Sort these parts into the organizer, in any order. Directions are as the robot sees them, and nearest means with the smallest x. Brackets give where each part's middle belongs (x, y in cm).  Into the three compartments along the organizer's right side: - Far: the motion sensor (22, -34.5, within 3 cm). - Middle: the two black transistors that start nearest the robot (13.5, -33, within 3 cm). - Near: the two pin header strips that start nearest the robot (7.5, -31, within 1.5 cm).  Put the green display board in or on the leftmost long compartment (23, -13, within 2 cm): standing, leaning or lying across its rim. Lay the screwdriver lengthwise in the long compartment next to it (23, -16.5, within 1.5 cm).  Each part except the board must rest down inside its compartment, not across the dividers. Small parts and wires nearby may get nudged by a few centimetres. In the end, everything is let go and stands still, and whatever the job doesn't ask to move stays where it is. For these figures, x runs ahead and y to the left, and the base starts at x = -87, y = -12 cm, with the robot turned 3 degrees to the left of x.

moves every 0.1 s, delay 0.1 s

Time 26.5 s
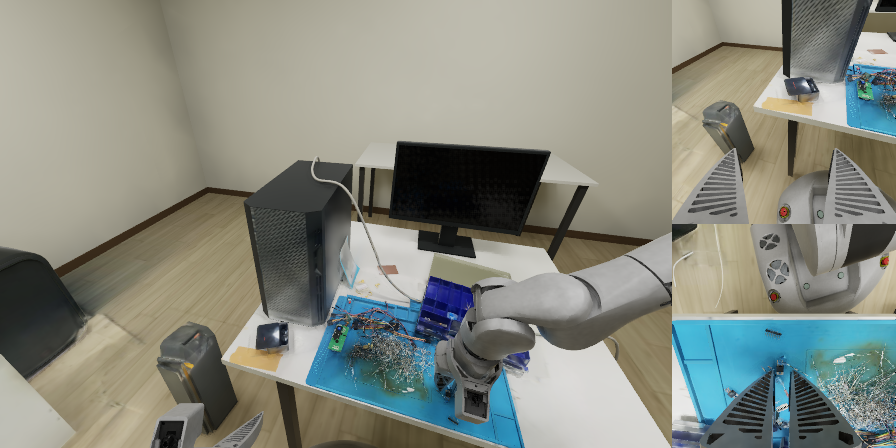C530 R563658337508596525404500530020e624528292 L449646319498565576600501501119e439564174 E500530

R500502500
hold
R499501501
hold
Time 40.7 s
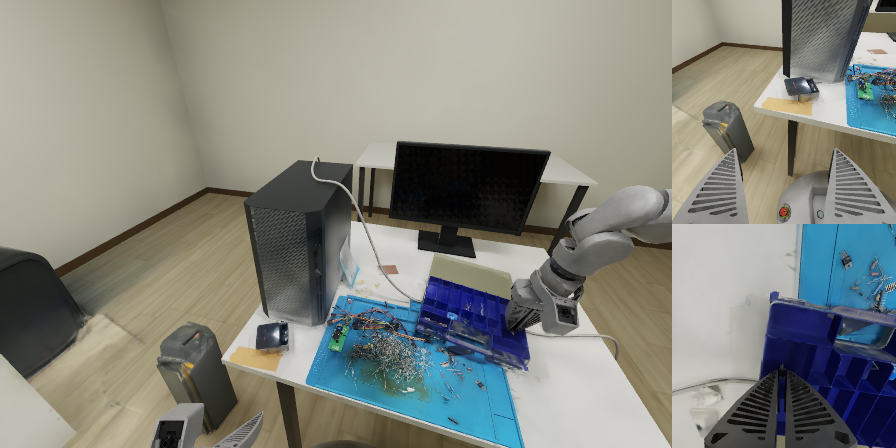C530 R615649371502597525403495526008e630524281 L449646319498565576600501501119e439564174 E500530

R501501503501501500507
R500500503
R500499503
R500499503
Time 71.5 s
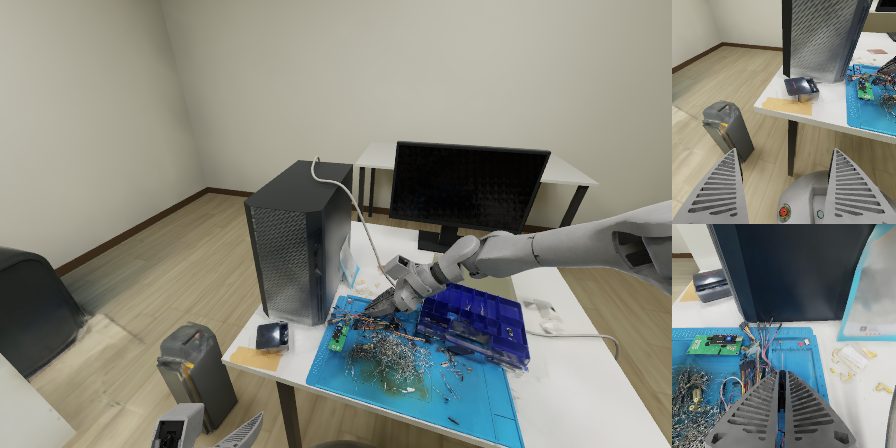C530 R524658394436574520530500596006e606552307 L449646319498564576600501501119e439564174 E500530

R500500500500500500495
R500496500500500500506
R501492500
R505488500
R508487499
R507489500
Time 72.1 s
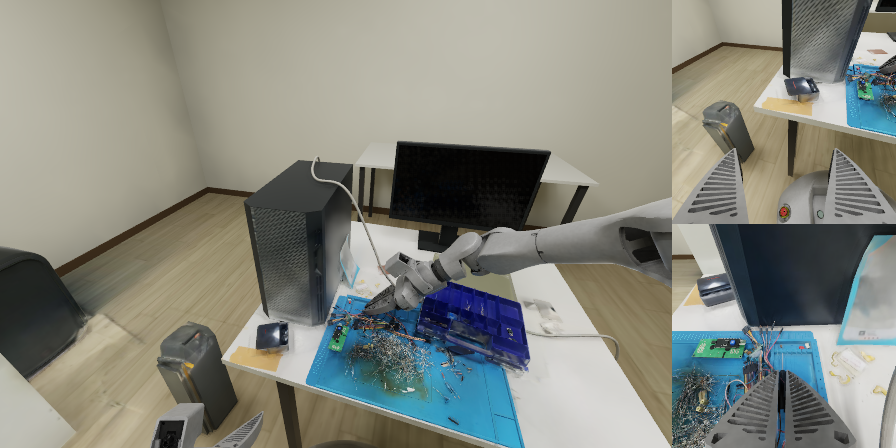C530 R524654393435574520529500596006e607550306 L449646319498564576600501501119e439564174 E500530

R508489500
R509488498
R508490499
R505495500e504501496
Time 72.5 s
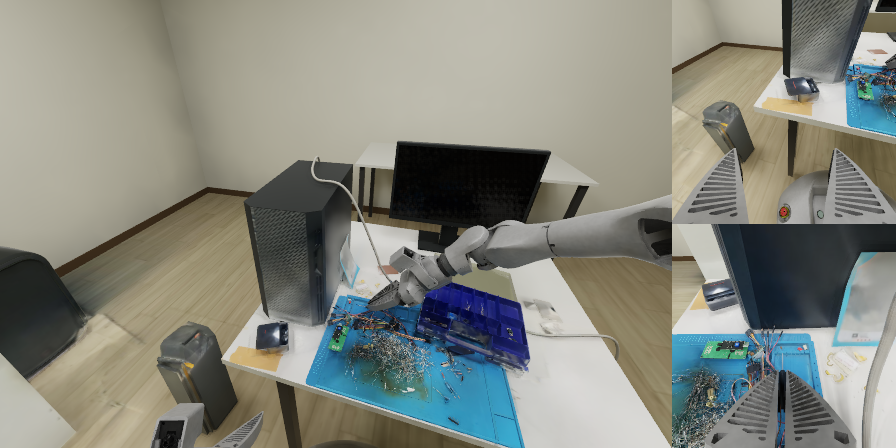C530 R526651393435574520530500596006e610547305 L449646319498564576600501501119e439564174 E500530

R504499500e502503497
R504503498
R503503498
R503502499
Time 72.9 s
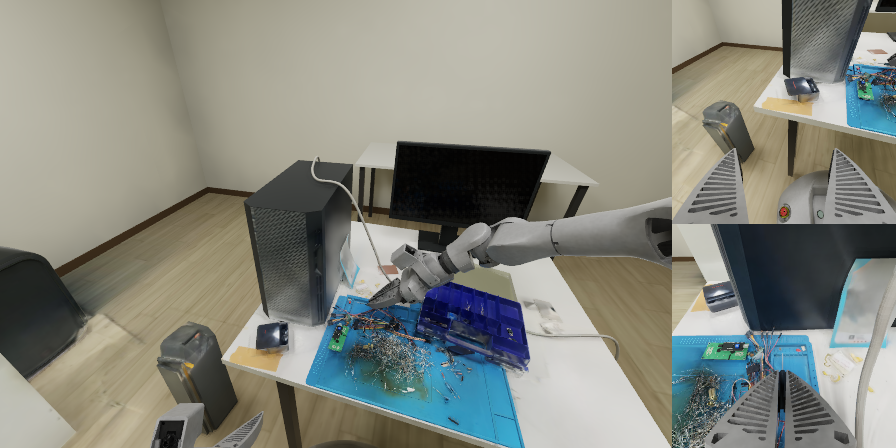C530 R526649393435574520530500596006e610547304 L449646319498564576600501501119e439564174 E500530

R503502499
R502502499
hold
hold
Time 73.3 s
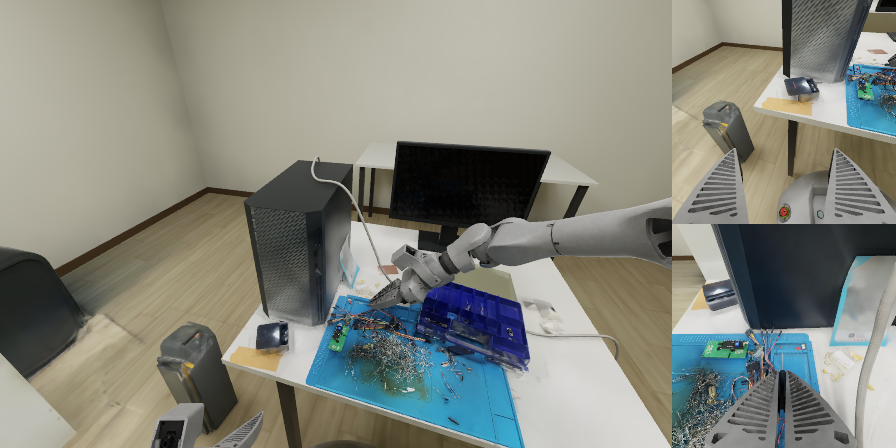C530 R527650393436574520530500596006e611547304 L449646319498564576600501501119e439564174 E500530

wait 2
R504496499499504499500
R508491498497508498500
R508487501498508499500
R508487502498507499500
R509487501498507499500
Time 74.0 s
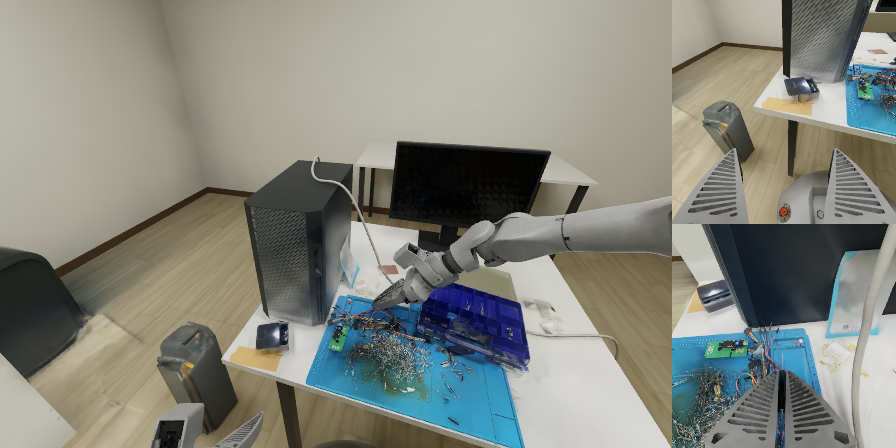C530 R530648391439576522538503593006e614544302 L449646319498564576600501501119e439564174 E500530

R510486501498508499500
R510486500498508499500
R510487500498507499500
R510488501498507499500
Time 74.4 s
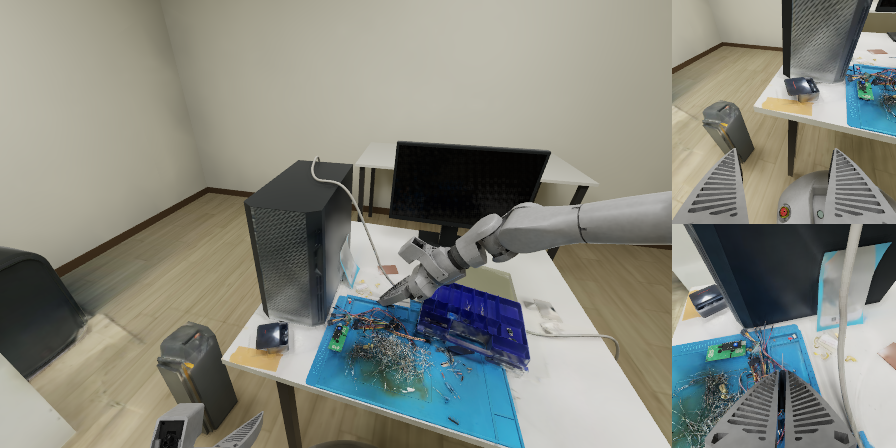C530 R534643390444578526548506588006e617540300 L449646319498564576600501501119e439564174 E500530

R510488501498508499500
R510487501498509499500
R511486501498508499500
R508488502498506499500
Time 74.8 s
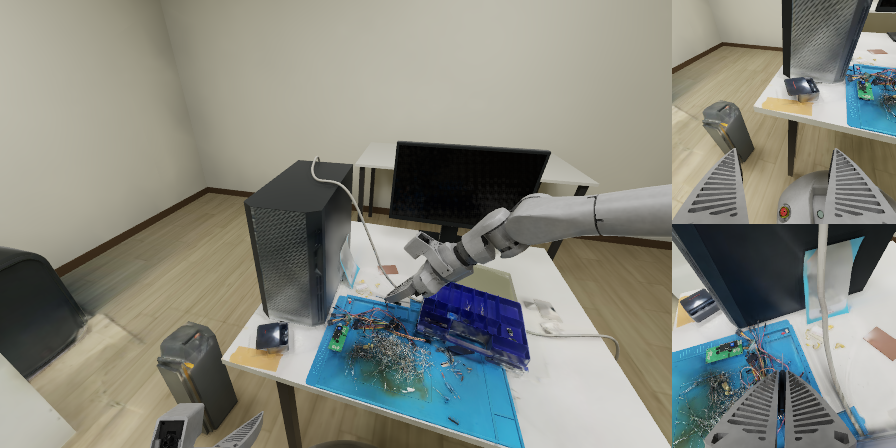C530 R539640389448581528558508581006e620537297 L449646319498564576600501501119e439564174 E500530

R508488503498508499500
R509488502498509499500e504498494
R511487501498510499500
R511493499497509499500
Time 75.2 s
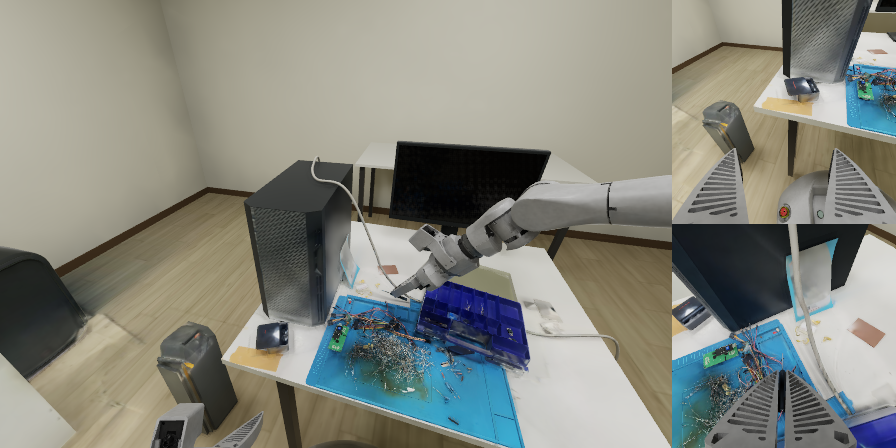C530 R543636390453582531566509575006e621535296 L449646319498564576600501501119e439564174 E500530

R511492500496509499500
R512490503496511498500
R512490503497512498500
R512492503497513498500
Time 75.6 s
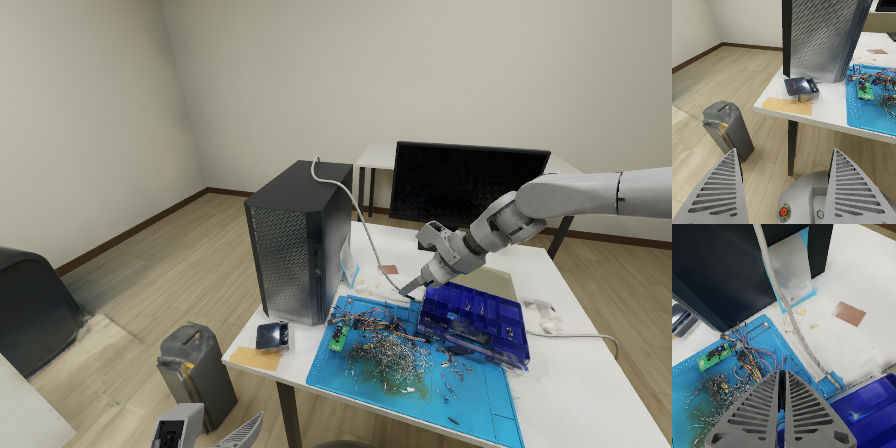C530 R548634389460585532577512563006e622534295 L449646319498564576600501501119e439564174 E500530

R514494503496514497500
R511495503496511498500
R509495505497509498500
R512496506497510498500
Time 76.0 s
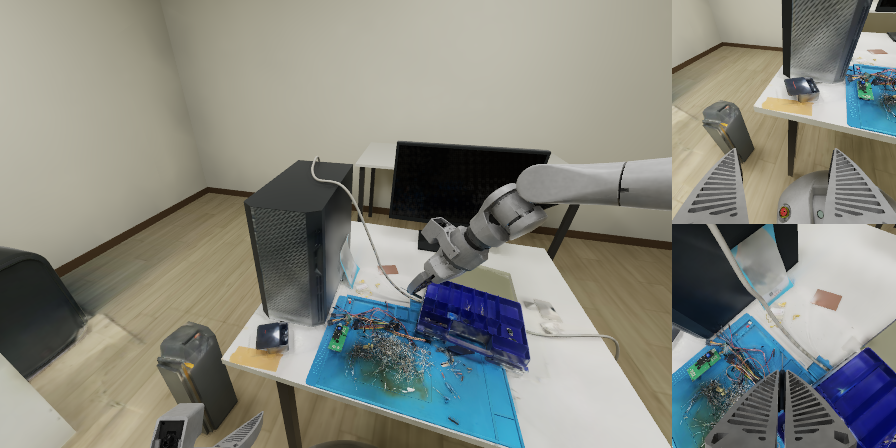C530 R554633389469589533588513546006e621533296 L449646319498564576600501501119e439564174 E500530

R513496506497510498500
R510497506498507499500
R509496506498507499500
R511497507497509498500
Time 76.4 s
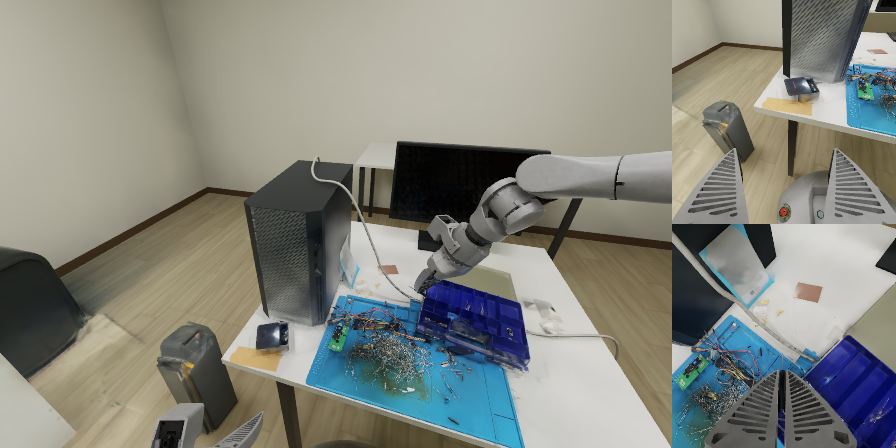C530 R559633390474591533592513536006e620532297 L449646319498564576600501501119e439564174 E500530

R512497508497509498500e496503505
R511497507498508499500e496503504
R513502503497508499500
R513500505497509498500
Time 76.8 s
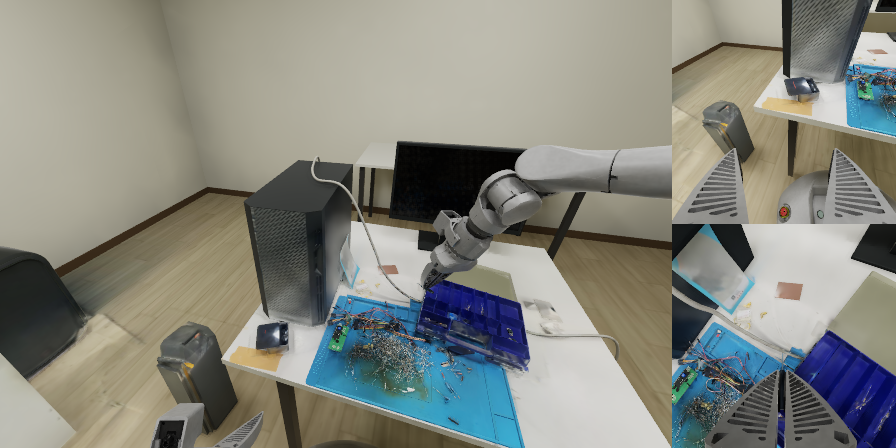C530 R565632393481593532597512522006e619532300 L449646319498564576600501501119e439564174 E500530

R513499507497509498500
R512498507497508498500
R509498505498505499500
R508498506498506499500
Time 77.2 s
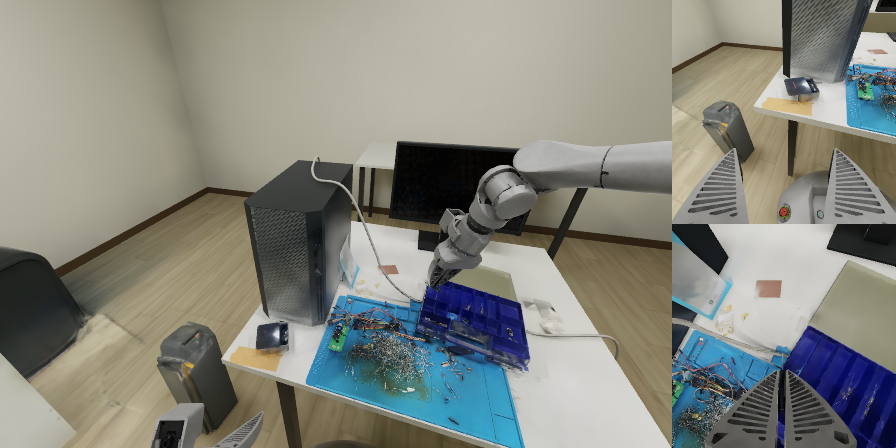C530 R570632395486595530599511511006e616532302 L449646319498564576600501501119e439564174 E500530

R511499506497508499500
R512499508497508498500
R512499507497508498500
R511499507497509498500
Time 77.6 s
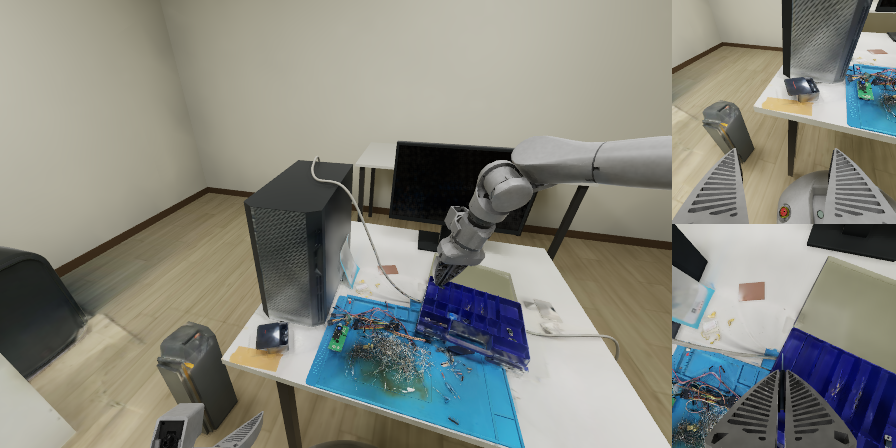C530 R575632397491596527600509499006e614531305 L449646319498564576600501501119e439564174 E500530

R512499507497509498500
R511499507497508498500
R510501506497508498500
R509503504497509498500
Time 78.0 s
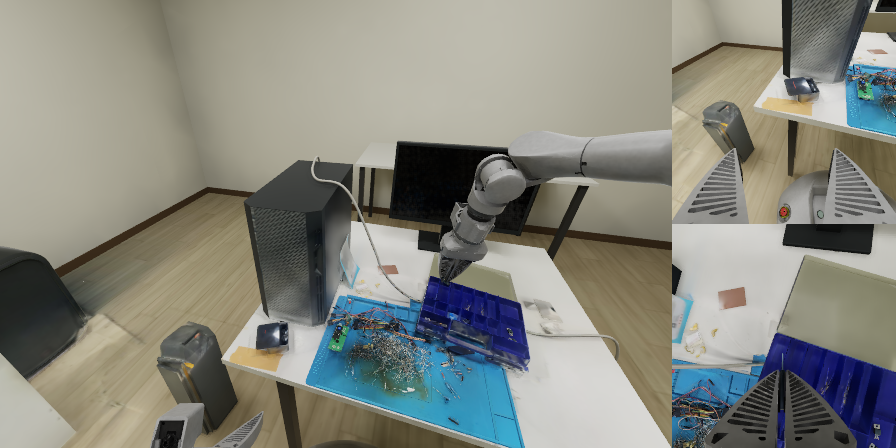C530 R580632400497597523599506486006e610532308 L449646319498565576600501501119e439564174 E500530

R505509503498506499500
R503513504
R501512502
R500512502
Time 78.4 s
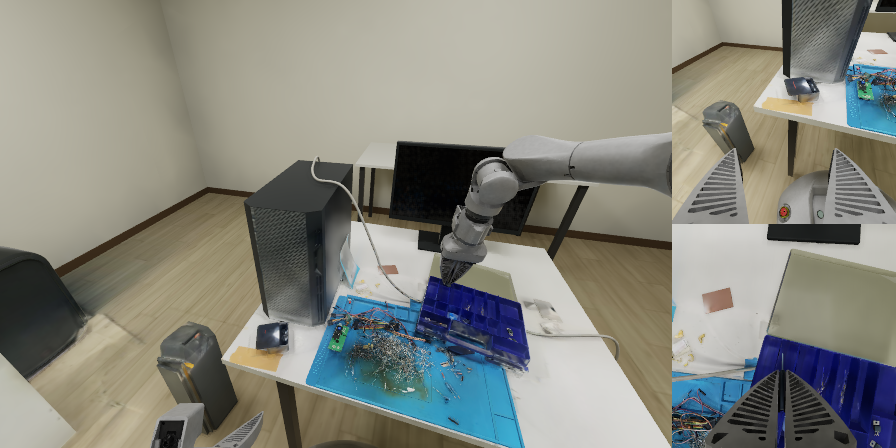C530 R582636400499598521598505481006e608533310 L449646319498564576600501501119e439564174 E500530

R499513502
R499514501
R499512501
R499510502
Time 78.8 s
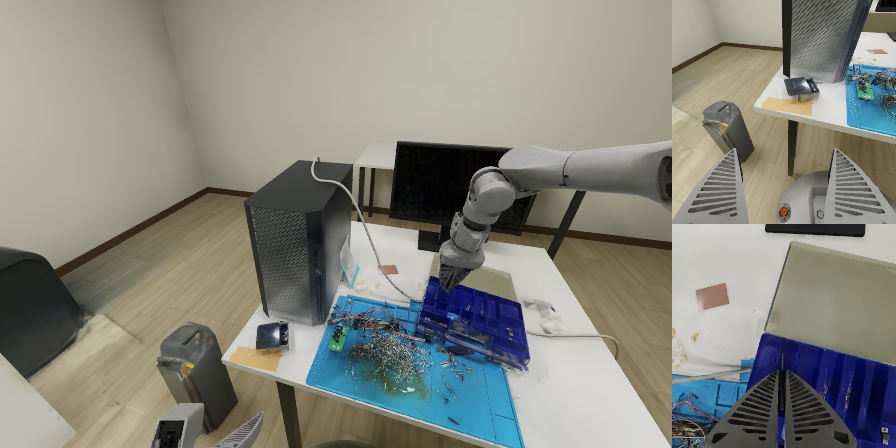C530 R582641400499598521598505481006e607536310 L449646319498564576600501501119e439564174 E500530

R500506502500501500514
R500502502500501500507
R499500502
hold
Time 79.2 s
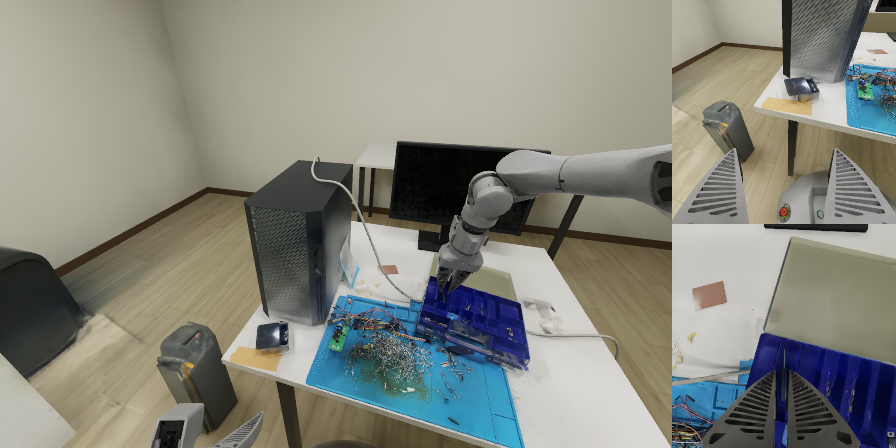C530 R582643400499598521598505481013e606536311 L449646319498564576600501501119e439564174 E500530

hold
hold
R500496500
R500491500
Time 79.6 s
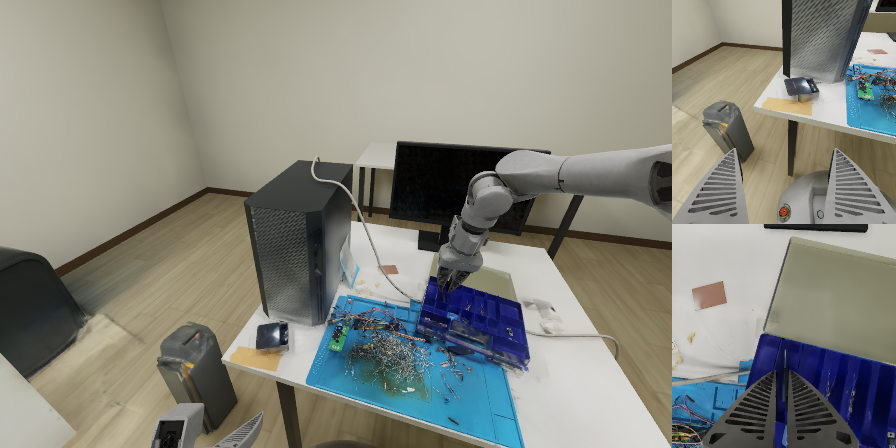C530 R582643400499598521598505480013e606536311 L449646319498564576600501501119e439564174 E500530

R500486501
R501484501
R500484500
R500483500
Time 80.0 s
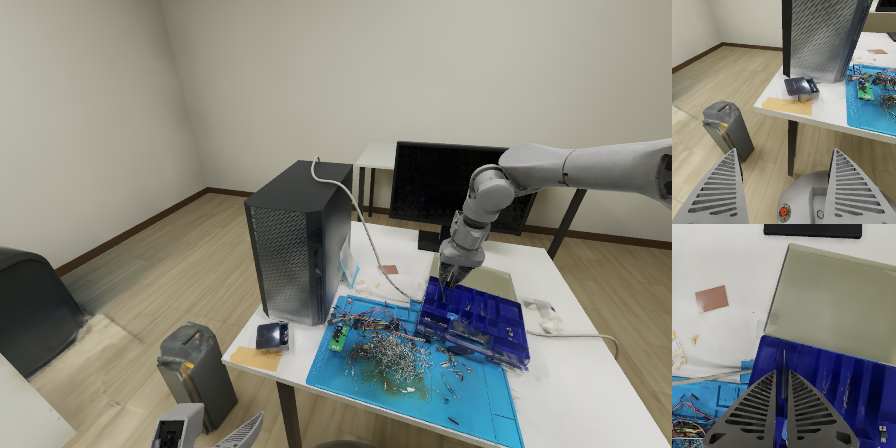C530 R582638400499598521598505480013e607534310 L449646319498564576600501501119e439564174 E500530

R499482500
R499483501
R499489501
R499494501
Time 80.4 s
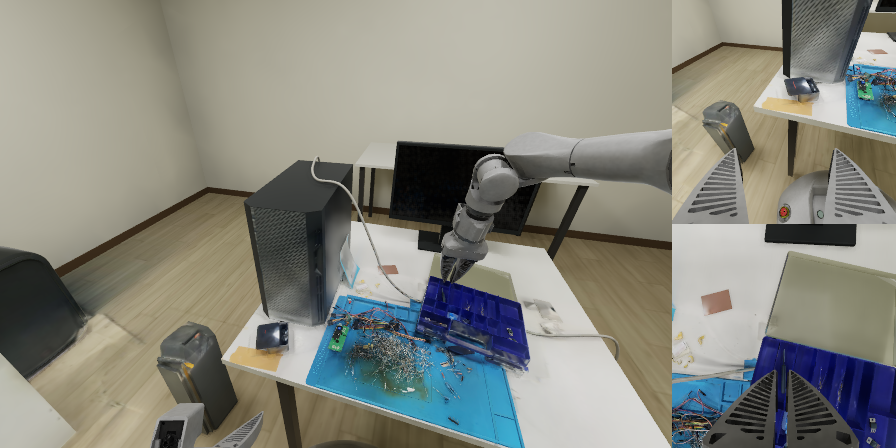C530 R582633400500598521598505480013e608532310 L449646319498564576600501501119e439564174 E500530

R499497500
R498497500
R498497500
R498497501
R499498501
hold
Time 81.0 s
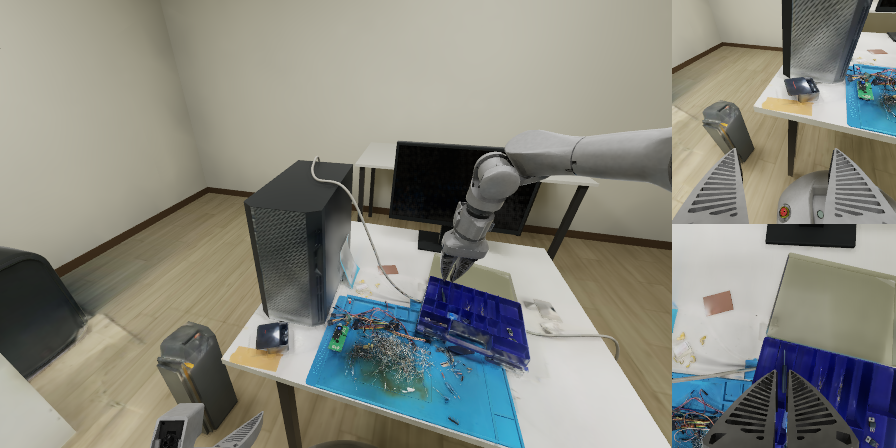C530 R582632400499598521598505480013e608532310 L449646319498564576600501501119e439564174 E500530

hold
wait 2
R495497498499493500540
R490495496498487500540
R491495497499489499521
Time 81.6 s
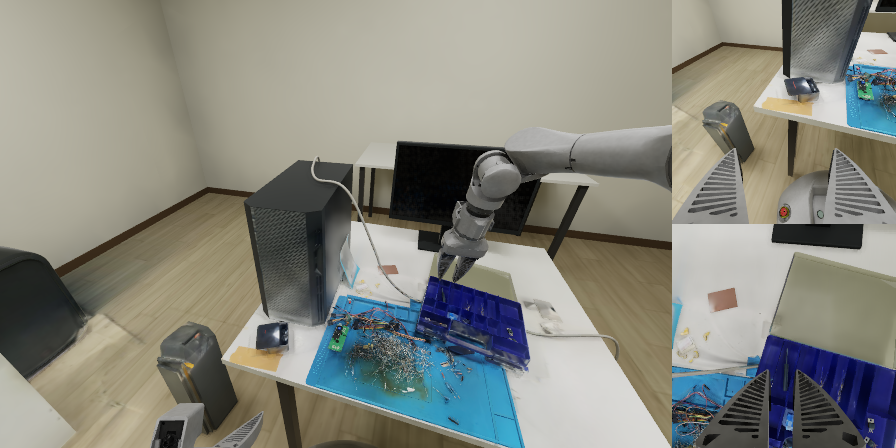C530 R580631400497598519599505489049e606531312 L449646319498564576600501501119e439564174 E500530

R491496496498487499500
R489496496497483500500
R487497494497481499500
R486499492496481499500
